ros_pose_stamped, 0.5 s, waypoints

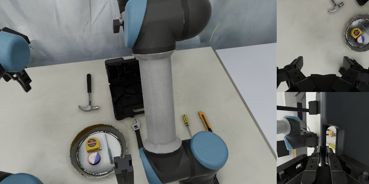R 474 -164 233, -84 0 -54, 54 0 -84, 11. L 328 272 336, -3 1 -100, -68 -73 1, 85. Camera -200 -3 883, 59 -15 -80, -23 -97 1
right_pose: {position: {x: 0.4738, y: -0.1642, z: 0.2329}, orientation: {x: -0.619, y: -0.622, z: 0.339, w: 0.340}}
right_gripper: {position: 0.0112}
left_pose: {position: {x: 0.3280, y: 0.2721, z: 0.3362}, orientation: {x: 0.931, y: -0.365, z: -0.013, w: 0.000}}
left_gripper: {position: 0.0849}

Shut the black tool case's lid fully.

right_pose: {position: {x: 0.4510, y: -0.1633, z: 0.2271}, orientation: {x: -0.635, y: -0.642, z: 0.304, w: 0.303}}
right_gripper: {position: 0.0000}
